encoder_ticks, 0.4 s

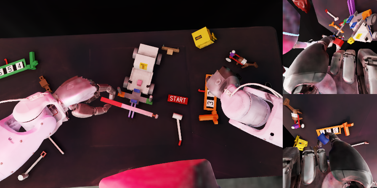R joints 98 -69 -27 118 -122 32 -22, 404 -274 117, 15 -45 -88, -95 -30 -1, 24, tips -51 -72 198, -47 -105 199, -28 -75 101, -8 -76 93, 11 -84 84. L joints 73 -68 2 107 -82 0 17, 380 101 203, -20 -66 -72, 93 -36 6, 10, tips -44 86 191, -43 104 190, -28 79 97, -7 80 91, 12 87 82. Camera 240 24 946, 20 -2 -98, -11 -99 0
3167,1267,1744,3389,655,2407,1795,24,-51,-72,198,-47,-105,199,-28,-75,101,-8,-76,93,11,-84,84,2877,1278,2067,3260,1113,2046,2243,10,-44,86,191,-43,104,190,-28,79,97,-7,80,91,12,87,82

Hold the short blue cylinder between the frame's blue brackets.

3182,1296,1759,3394,672,2432,1804,0,-51,-72,198,-47,-105,199,-28,-75,101,-8,-76,93,11,-84,84,2856,1275,2064,3258,1152,2033,2248,0,-44,85,191,-43,104,190,-28,79,96,-7,80,91,12,87,82
